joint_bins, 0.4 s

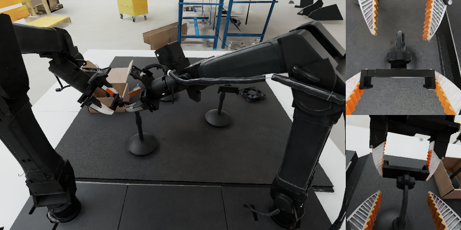R joints 52 100 69 -3 -31 -32, 264 139 216, 9 87 -48, 98 -1 18, 58. L joints 9 93 73 -79 45 102, 269 199 201, -2 -71 -70, -100 3 0, 73. Camera -207 -4 561, 76 2 -65, 2 -100 0

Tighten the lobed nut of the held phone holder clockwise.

132 139 132 138 133 132 167 128 128 128 128 128 128 163
